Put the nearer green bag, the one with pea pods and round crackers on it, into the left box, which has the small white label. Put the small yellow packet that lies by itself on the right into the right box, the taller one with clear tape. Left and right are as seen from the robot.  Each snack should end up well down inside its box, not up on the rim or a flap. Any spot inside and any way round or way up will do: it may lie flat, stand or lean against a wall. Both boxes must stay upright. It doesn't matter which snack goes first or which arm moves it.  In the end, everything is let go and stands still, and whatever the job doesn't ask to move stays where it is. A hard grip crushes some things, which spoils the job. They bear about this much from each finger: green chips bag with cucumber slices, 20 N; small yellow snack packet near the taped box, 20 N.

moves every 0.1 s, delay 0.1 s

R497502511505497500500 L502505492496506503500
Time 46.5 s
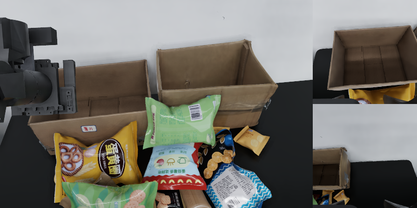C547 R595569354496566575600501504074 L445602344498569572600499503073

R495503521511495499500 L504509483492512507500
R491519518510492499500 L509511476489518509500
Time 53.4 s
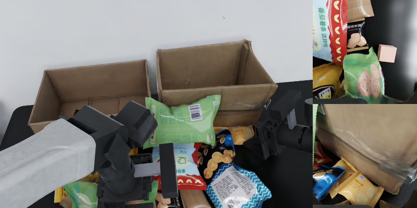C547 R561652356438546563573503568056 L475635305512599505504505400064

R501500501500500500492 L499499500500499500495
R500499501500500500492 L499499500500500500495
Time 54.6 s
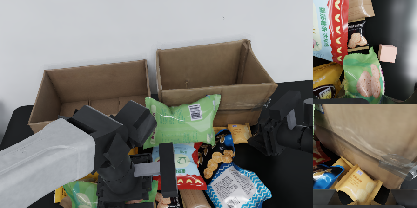C547 R561652355439548563573505568025 L475635305512599505505505400063

R500498502502500500495
R500498502501500500495
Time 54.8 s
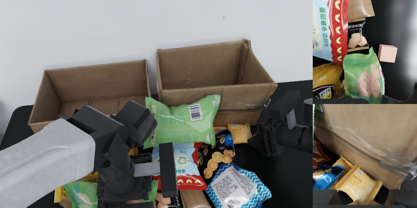C547 R561652355439548563573505568024 L475635305512599505505505400063

R500498502501500500506
R500498501
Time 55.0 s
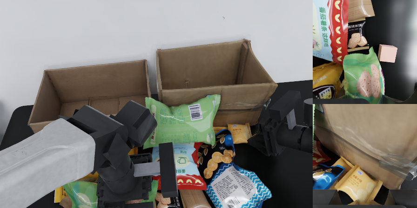C547 R561652355439548563573505568024 L475635305512599505504505400063

R500498501
R500498501
R500498501
R500498501
R500498501
R500498501
hold
R499498501
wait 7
R505501495
R510504489499500499500
R518506479498502499500
R524508470497503499500
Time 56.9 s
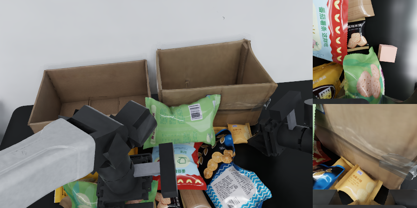C547 R562652355439547564573504568024 L475635305512599505504505400063

R521509472496502499500
R519508472496501499500
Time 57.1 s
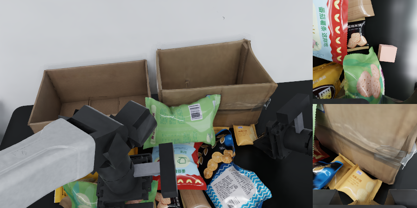C547 R566652353441546566576503565024 L475635305512599505504504400063

R516507473496500499500
R517507470496500500500
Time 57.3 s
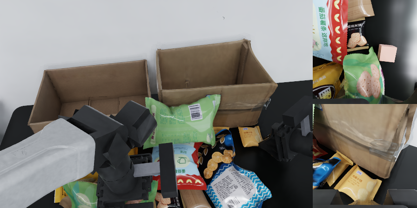C547 R569651352443546568578502563019 L475635305512599505504504400063

R511509473494499500500
R507512473493498501494
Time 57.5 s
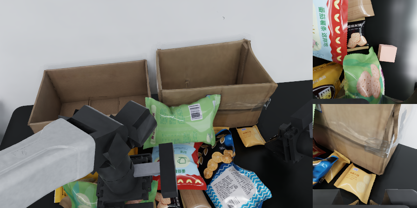C547 R572650350445544571579500561021 L475635305512599505504504400063

R500500500500500500495
R500500500500500500500
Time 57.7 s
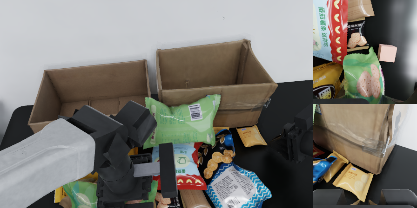C547 R573649350446543572580499560015 L475635305512599505504504400063

hold
R501505497
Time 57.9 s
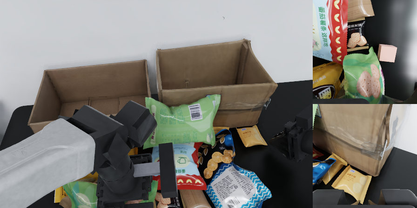C547 R573647351446541574580497560015 L475635305512599505504504400063

R501508495495500500500
R501509494495500500500
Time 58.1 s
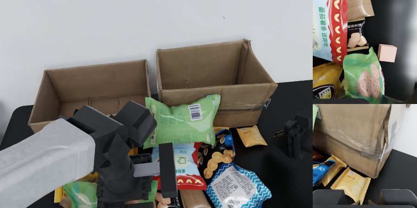C547 R573647352446540574580496560015 L475635305512599505504504400063

R500509494495500500500
R498505494497494497510
R497500494499489494510
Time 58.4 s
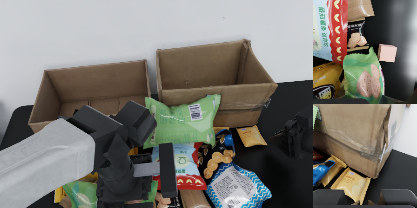C547 R573647352446540574580496560017 L475635305512599505504504400063

R494496495502482491523
R490491495505476490515
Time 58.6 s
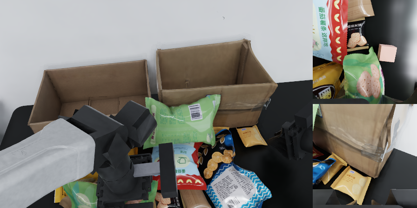C547 R573647352445543572578494563030 L475635305512599505504504400063

R489490494506473491525
R488491492506472491512
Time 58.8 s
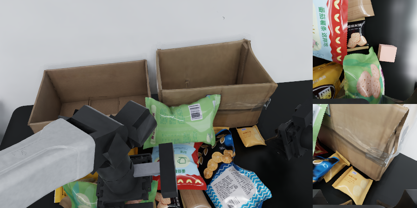C547 R573646353441544568571489570047 L475635305512599505504504400063

R487495490505472493525
R487498489504471494513
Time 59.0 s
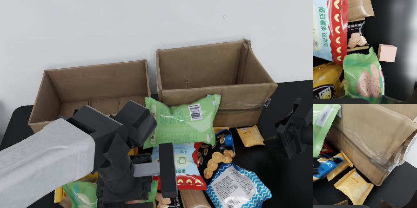C547 R572644354435544562562483577062 L475635305512599505504504400063

R487500488503472496510
R487504488502472498500
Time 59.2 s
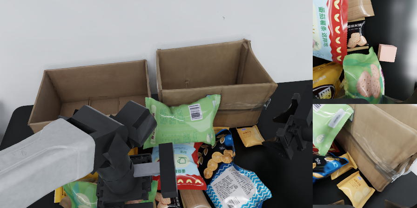C547 R570642354430544556551477583075 L475635305512599505504504400063

R487507486500474500500
R488507485500476502500
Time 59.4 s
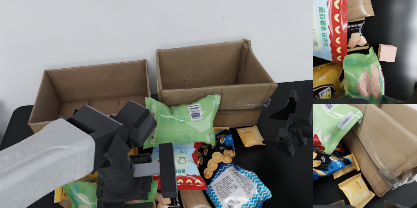C547 R569641355425545549541474587075 L475635305512599505504504400063

R486508488499481503500
R484508491498486503500
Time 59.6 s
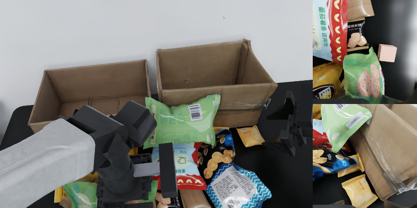C547 R568642355421545541532473591075 L475635305512599505504504400063

R483509494497489503500
R486508496497492503500
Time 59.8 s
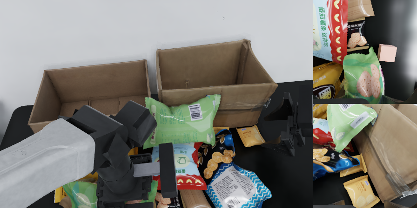C547 R567643355419545537528474592075 L475635305512599505504504400063

R485506496498492503500
R485506496498493503500
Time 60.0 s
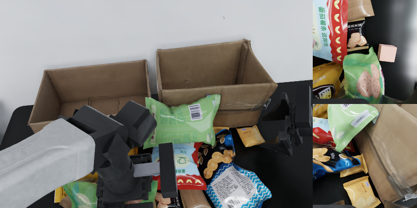C547 R566644355418545535526475593075 L475635305512599505504504400063

R485505497498493503500
R485505498498493503500
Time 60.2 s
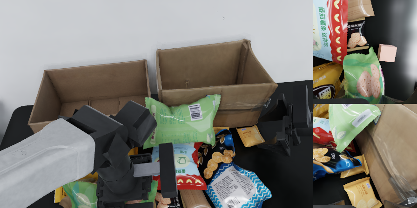C547 R565645355417545534525475594075 L475635305512599505504504400063

R488503497499494503500
R490502496499495503500
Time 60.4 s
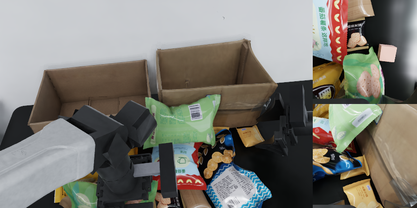C547 R564646356417545532523476594075 L475635305512599505504504400063

R492501494499496503500
R493501494499496502500
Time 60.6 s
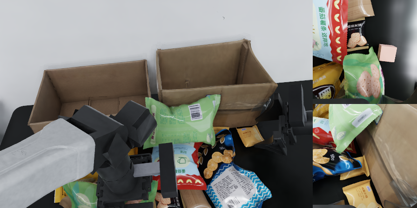C547 R563646356417545532523476594075 L475635305512599505504504400063

R492501494499496502500
R493501494499496502500
R494502495499496502500
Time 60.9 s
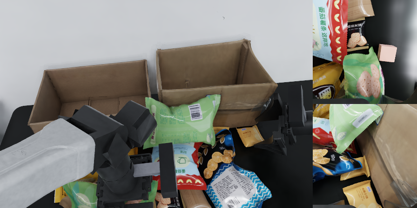C547 R563646356416545531522476594075 L475635305512599505504504400063

R496502496499498502500
R498501497
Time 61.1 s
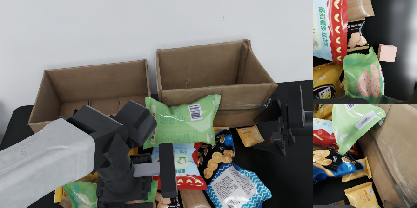C547 R562646355415544529521476595075 L475635305512599505504504400063

hold
hold
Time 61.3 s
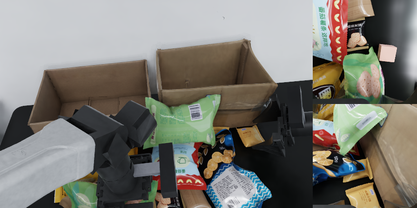C547 R561646355415544529520477595075 L475635305512599505504504400063

hold
hold
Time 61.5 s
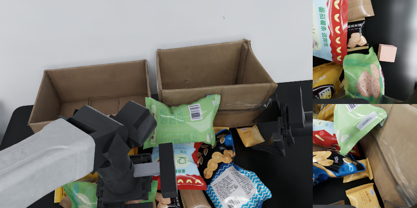C547 R561646355415543528520477595075 L475635305512599505504504400063

R497505500498499500500
R495509501497498500500
R494511502497498500500
R494511503497498499500
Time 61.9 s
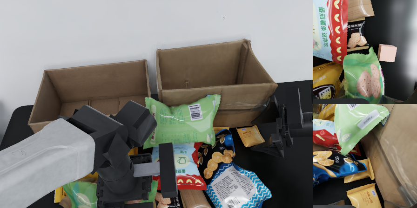C547 R560648355414544527519479596075 L475635305512599505504504400063

R497508500497499499500
R499507496496499499500
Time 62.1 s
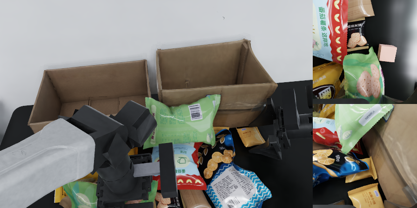C547 R559650354414544525518481597075 L475635305512599505504504400063

R502506489494498498500
R504506483492497497500
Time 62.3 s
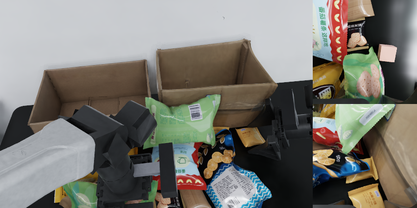C547 R559650354414545524517482597075 L475635305512599505504504400063

R504505485493498497500
R504502485492496496500
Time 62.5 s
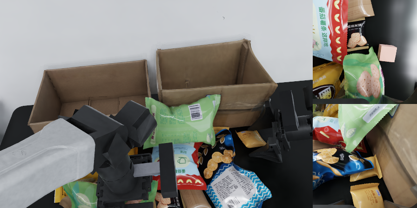C547 R559651351414547521516486598075 L475635305512599505504505400063

R505499486492495496500
R505497488493494496500
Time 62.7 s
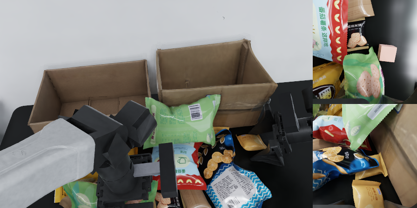C547 R560652349414549517514490599075 L475635305512599505504505400063

R505498487492493495500
R506500485490492493500
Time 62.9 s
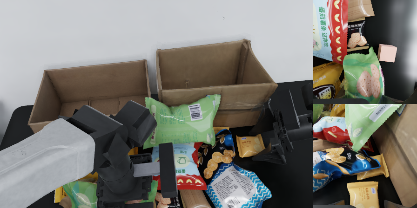C547 R560650348415551513510492599075 L475635305512599505504505400063

R505502488491494494500
R505504492494496495500
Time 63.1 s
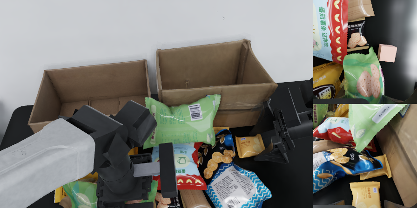C547 R560649347415552508507495600075 L475635305512599505504505400063

R505506496496497495500
R504506502498497494500
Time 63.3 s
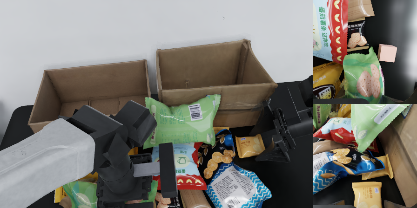C547 R560649346415553505504498600075 L475635305512599505504505400063

R504505504500498495500
R505504503501499495500
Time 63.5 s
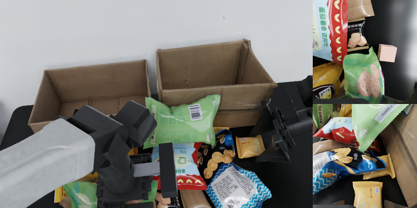C547 R560649347416554503503499600075 L475635305512599505504505400063

R506505501500500495500
R506505501500500495500
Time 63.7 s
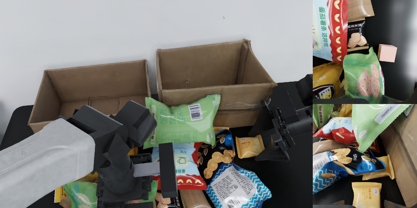C547 R560649347416554502502499600075 L475635305512599505504505400063

R506505502500500495500
R506505503501500496500
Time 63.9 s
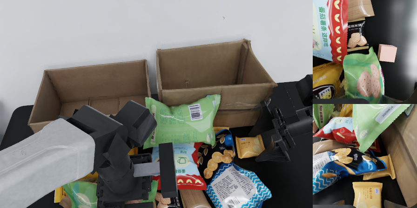C547 R560649346416554502502499600075 L475635305512599505504505400063

R505504503501500496500
R503504501
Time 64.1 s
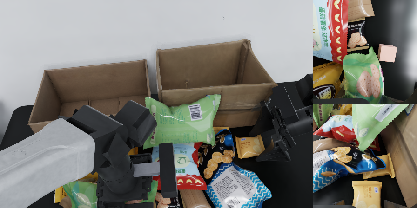C547 R560650347417556502502499600075 L475635305512599505504505400063

R502502501
hold
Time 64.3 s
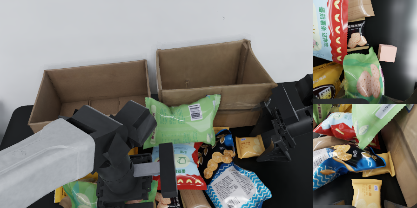C547 R561650347418557502502498600075 L475635305512599505504505400063

hold
hold
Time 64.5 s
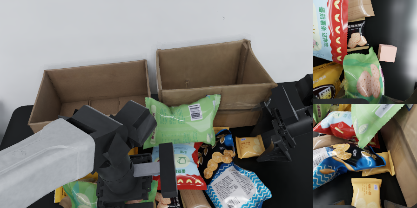C547 R561650347418558502502498600075 L475635305512599505504505400063

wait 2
R498500501
R496500503499500499500
R493500503
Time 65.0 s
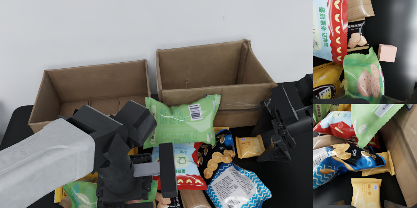C547 R561651347418558502502498600075 L475635305512599505504505400063

R491500503499501498500
R491501501498502498500
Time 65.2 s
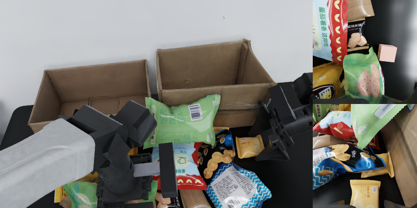C547 R560651348419558501500498600075 L475635305512599505504505400063

R493501503499503498500
R494501505500503498500
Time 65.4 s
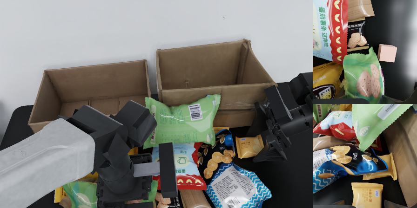C547 R558651347419559500500500600075 L475635305512599505504505400063

R494501506501503498500
R495500505501503499500
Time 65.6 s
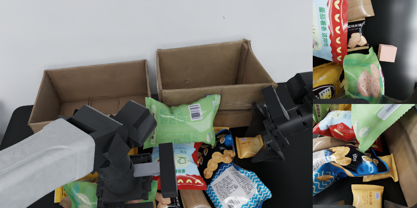C547 R557651347420560500500500600075 L475635305512599505504505400063

R497500505
R499500504501503500495
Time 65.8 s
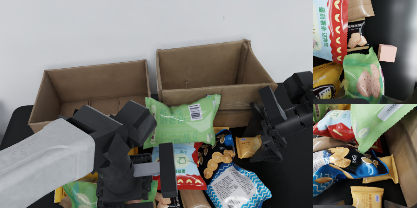C547 R556651347421561500500500600075 L475635305512599505504505400063

R500499504500502500495
R500499503500502500492
